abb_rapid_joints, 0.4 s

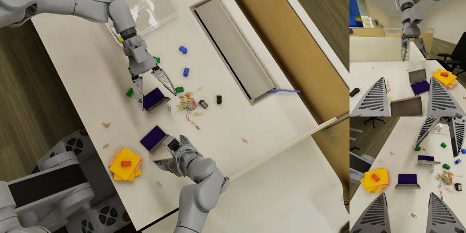R joints 40 -66 -106 -107 30 -15 64, 436 -133 120, -13 45 -88, 96 27 0, 118. L joints -12 56 92 -74 -58 -20 -63, 486 37 137, -6 -92 -38, -100 6 0, 119. Camera 364 -300 1330, 12 21 -97, 88 -48 0
T_ROB_R: MoveAbsJ [40.0,-65.8,-105.7,-107.0,30.4,-14.7,63.8], vmax, fine, tool0;
T_ROB_R: g_MoveTo 117.5;
T_ROB_L: MoveAbsJ [-11.8,55.5,92.4,-73.9,-58.3,-20.2,-63.0], vmax, fine, tool0;
T_ROB_L: g_MoveTo 119.2;

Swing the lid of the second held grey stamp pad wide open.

Stop;
